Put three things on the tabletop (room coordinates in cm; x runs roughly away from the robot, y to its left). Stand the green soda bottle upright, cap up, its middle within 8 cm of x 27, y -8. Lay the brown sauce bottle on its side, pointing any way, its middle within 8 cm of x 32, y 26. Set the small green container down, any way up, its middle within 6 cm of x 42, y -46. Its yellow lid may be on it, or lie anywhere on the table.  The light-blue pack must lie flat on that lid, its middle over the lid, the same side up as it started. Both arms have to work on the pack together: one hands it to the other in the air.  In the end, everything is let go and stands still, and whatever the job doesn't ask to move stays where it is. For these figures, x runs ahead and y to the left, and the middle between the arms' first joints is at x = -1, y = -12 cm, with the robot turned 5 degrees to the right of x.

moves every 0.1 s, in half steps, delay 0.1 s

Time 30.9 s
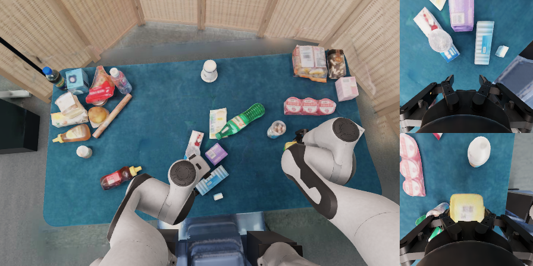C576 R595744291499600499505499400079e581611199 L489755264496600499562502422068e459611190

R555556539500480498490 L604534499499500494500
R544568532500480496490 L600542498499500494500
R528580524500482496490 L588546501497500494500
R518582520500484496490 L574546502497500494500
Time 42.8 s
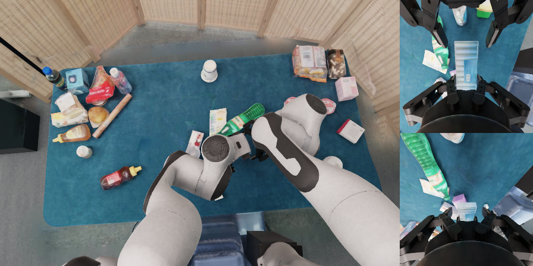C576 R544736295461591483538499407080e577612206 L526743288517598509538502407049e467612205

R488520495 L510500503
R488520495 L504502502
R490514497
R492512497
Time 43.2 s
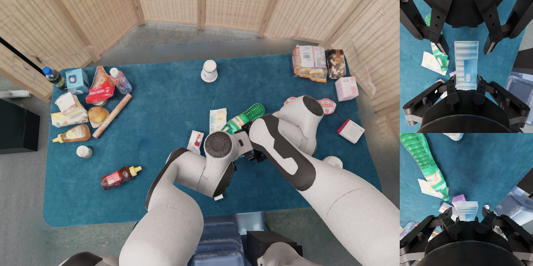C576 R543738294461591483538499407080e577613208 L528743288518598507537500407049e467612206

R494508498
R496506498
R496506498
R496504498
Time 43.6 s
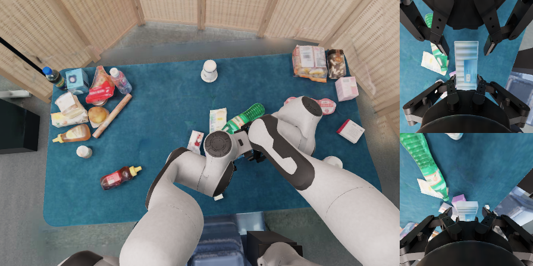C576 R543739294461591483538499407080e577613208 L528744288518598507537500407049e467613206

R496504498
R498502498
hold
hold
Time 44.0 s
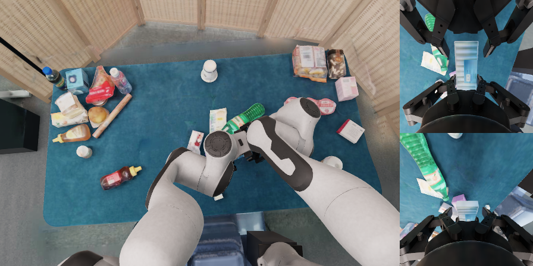C576 R542740294461591484537499407080e577613208 L528744288518598507537500407049e467613206

hold
hold
hold
hold
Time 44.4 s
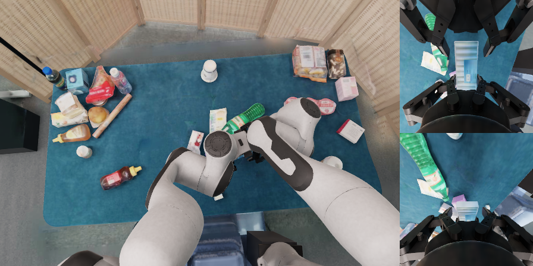C576 R543740294461591484537499407080e577613208 L528744288518598507537500407049e467613206

hold
hold
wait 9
R500498498500498502460
R500500498500498502460
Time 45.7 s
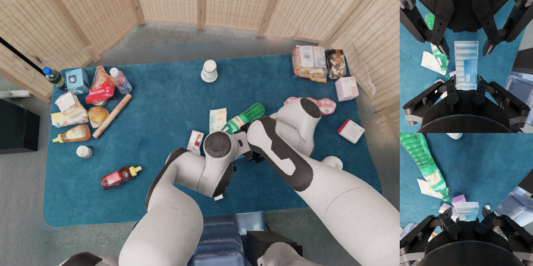C576 R542740294461591484537499407078e577613208 L528743288518598507537500407049e467612206

R500500498500498502460
R500500498500498502460
R500500498500498502460
R500500500500498500460
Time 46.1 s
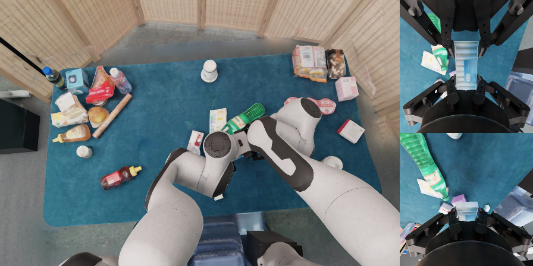C576 R543739294461591484537499407050e577613208 L528743288518598507537500407049e467612206

R500500500500498500460
R500500500500498500460
L502498500500500500530
L502498500500500500530
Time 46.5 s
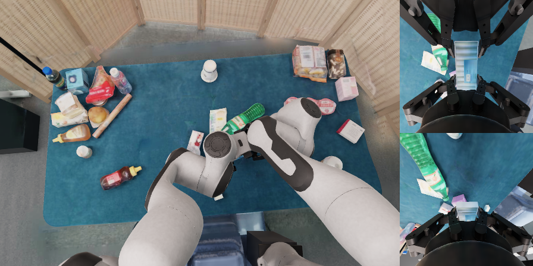C576 R543739294461591484537499407050e577613208 L528743288518598507537500407049e467612206

L502500500500500500530
L502500500500500500522
L498500500498500500512
L496496498
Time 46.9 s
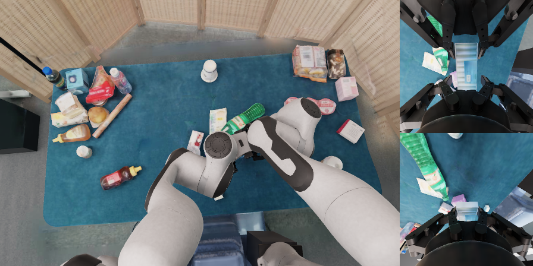C576 R543740294461591484538500408050e577613208 L528742288518598508537501407078e467612205

R504498502 L494484499498498500500
R508498505 L492474501500498498500
R520496506498504502490 L493472511500496498500
R531494509 L494474522500494496500
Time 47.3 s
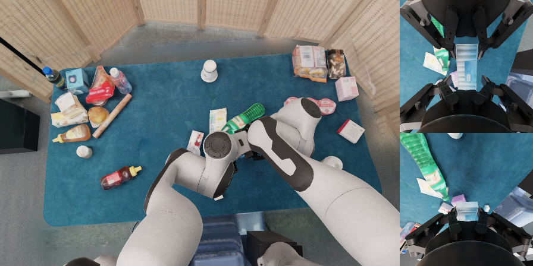C576 R543740294461591484538500407050e577613208 L528740289519598509538501408079e466612204

R550494506 L501492540501492494500
R564494505500504504490 L507510557501490494500
R576494498500504504490 L514530573501488492500
R585496489498506506490 L523550588503488490500
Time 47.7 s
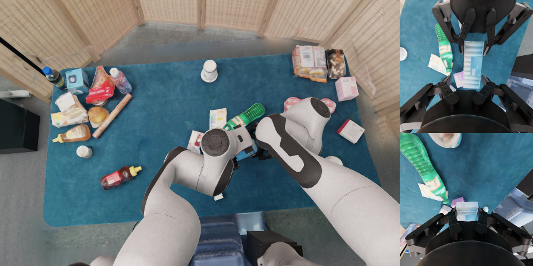C576 R549740294459590484536500407050e579613208 L529737292521597511542501409079e466612204

R588500479498506506490 L530564597503486490500
R591502471498506506490 L532572601503486490500
R589502469499506506490 L534572601503486490500
R587500469500506504490 L536572603503486490500
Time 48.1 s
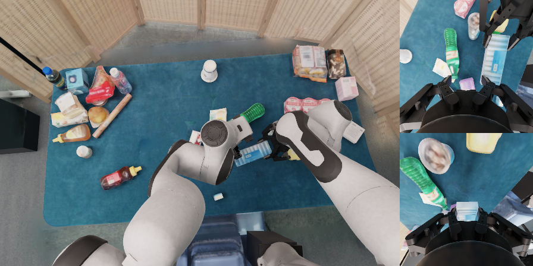C576 R563741293456588484532499405050e581613208 L532742303525596515547502412079e469615214

R586502475500506504490 L536568601503486490500
R586502481498506504490 L534568601503486490500
R587506491498504504490 L531562591501486490500
R588512501498504506490 L527558583501486492500
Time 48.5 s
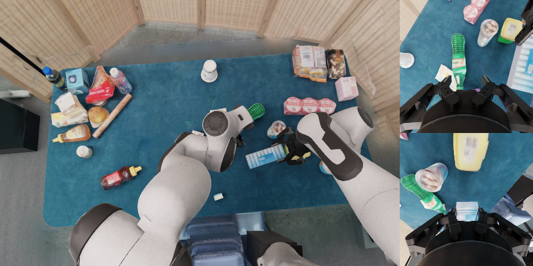C576 R576742290452587486529500404050e584613208 L536748315529594519552501414079e473620226

R589518513498504506490 L521548566501490494500
R590524524496504506490 L516540551502492494500
R590526530496504506490 L511532535500492496500
R590528534493502507490 L506526525500494498500
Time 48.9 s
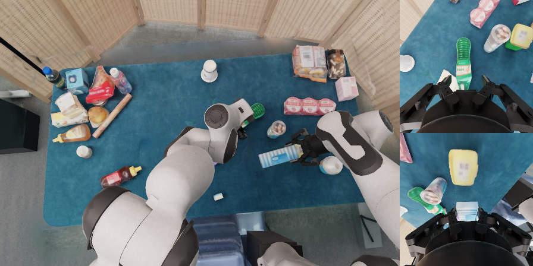C576 R588743290449585488525502403050e588614210 L539752322531593521555500416079e475625234

R592530534493502507490 L502522518
R593530534493502507490 L503520516
R590532534493504507490 L501520516
R586536533495504508490 L501520514
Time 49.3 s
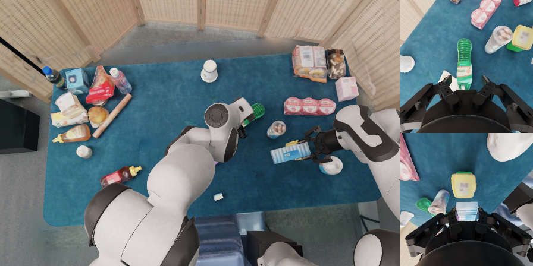C576 R601746294446584489522501402050e594617218 L540753323531593521555500417079e475626235

R560528525496500506490 L501518514
R548536520496500504490 L499514510
R537538517496500504490 L499508506
R529534514
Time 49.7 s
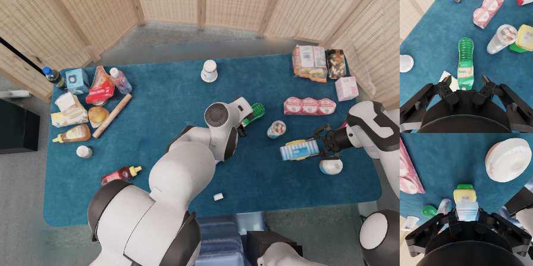C576 R610751297444582490519501402050e599621224 L540755325531593521557500418079e476627237

R523536512
R517536509496500504490 L500496498
R513534509 L500496498
R511532509 L498496498
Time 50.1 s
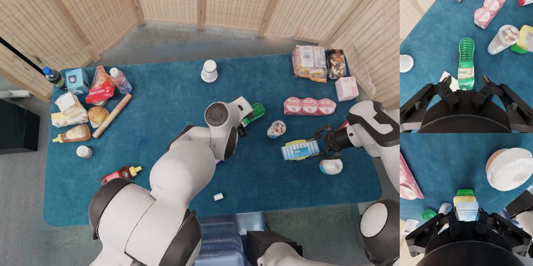C576 R613755297443581489519500402050e602624228 L540756325531593521557500418079e476628238

R509524509 L498496496
R509522511 L498498496
R509522511 L498498496
R509524511 L498498496
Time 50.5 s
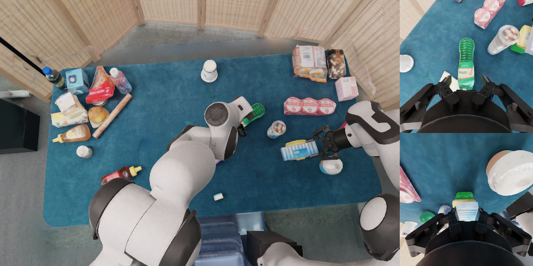C576 R613758297442581487519499402050e603625230 L540756325531593521557500418079e476628238

R509522511 L498498496
R507520511 L498498496
R507518511 L498498496
R507514513 L498498498
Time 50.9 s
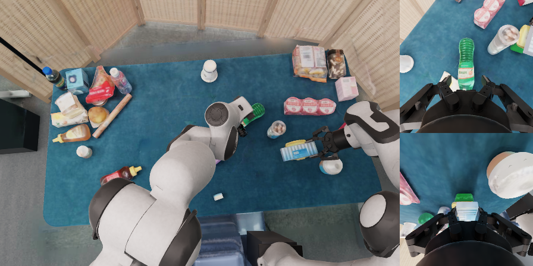C576 R613760297442580487520498402050e604626232 L540756325531593521557500418079e476628238

R507512513 L498498498
R507510513 L498498496
R507510513 L498498496
R507510513 L498500496
R505508510
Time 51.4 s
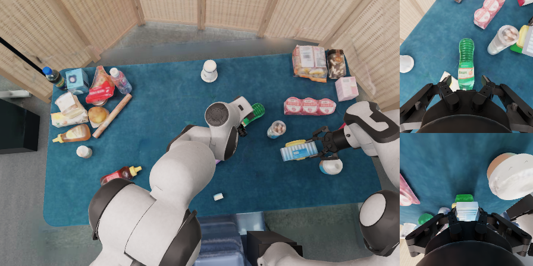C576 R614761298442581487520498402050e604627232 L540755325531593521557500418079e476627237

R501506508
R500504504
hold
hold
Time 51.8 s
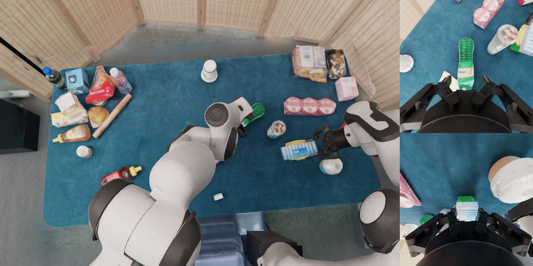C576 R614762299442581488519499402050e605628233 L540756325531593521557500418079e476627237

hold
hold
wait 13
R500498500500500500535 L502506502
R500498500500500500535 L504514504
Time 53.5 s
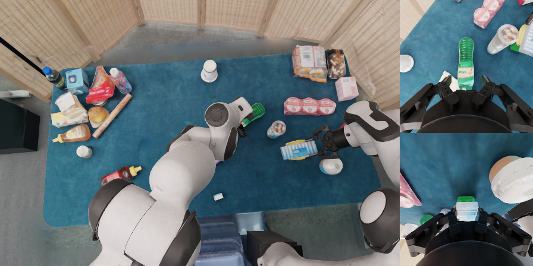C576 R614762299442581488519499402050e605628233 L540756325531593521557500418079e476627237

R502492500500500500535 L511534511
R504490500500500500527 L517554515500502500500
R512480499500500500518 L524574522
R518470500498500502508 L532586531
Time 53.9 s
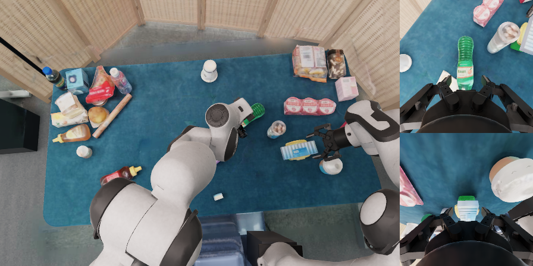C576 R615761299443581489519500402081e605627232 L540758324530593520556500417079e477629238

R522454498 L533586535
R528440498 L533582537
R530428499 L529564535
R528422496494498498500 L524548530
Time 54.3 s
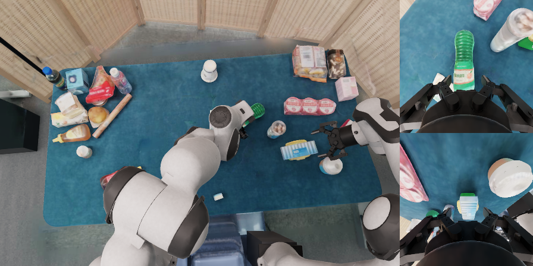C576 R617754301441580491518502402085e604625229 L543768326530593520556499417079e480634244

R525424494492498497500 L518532528
R521432492492498497500 L512520523
R519444492492498497500 L510514521
R515466489492498497500 L508512519
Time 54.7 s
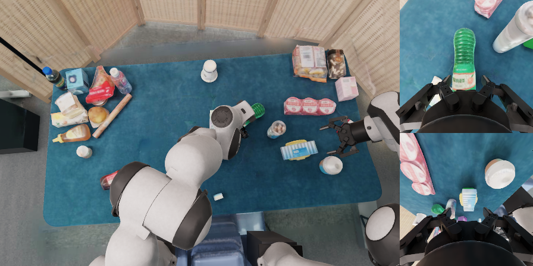C576 R620741302441580492518503402085e603622225 L544771327530593520556499417079e481638247

R513476489490498497500 L509514517
R513482489490498497500 L509514515
R513484489490500497500 L507514513
R513484491490500497500 L505512510
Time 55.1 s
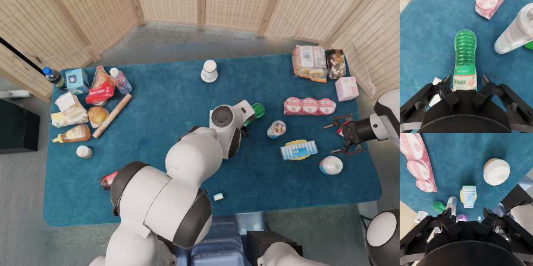C576 R621736302441580491519503402085e602621223 L545772328531593520556500417079e482638248

R513484491490500497500 L503508506
R513490489490498497500 L502502504
R513490489492498497500
R513490489492498497500 L500496498
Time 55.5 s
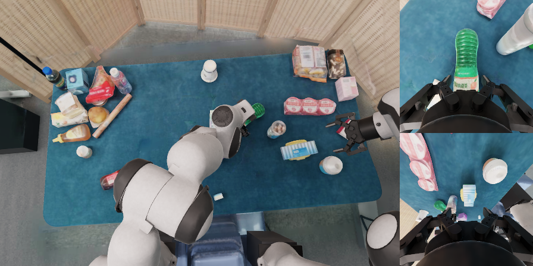C576 R621733302441580491519503402085e601620222 L545774330531593521557500418079e482640249

R511492489492498497500 L500496498
R511496491490498497500 L498496496
R509500491490500497500 L498496496
R509502491490500497500 L498496496
